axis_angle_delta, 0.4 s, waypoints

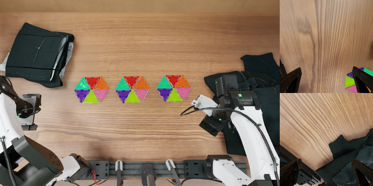R 179 -249 114, -1 0 -100, 78 -62 -1, 85. L 202 420 121, 2 1 -100, 100 0 2, 85. Camera 26 28 899, 32 0 -95, -1 -100 0

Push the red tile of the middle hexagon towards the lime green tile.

right position: 0.0 0.0 0.0; gripper: 8.5
left position: 0.1 -0.1 -0.8; rotation: -0.56 0.59 0.58 2.2
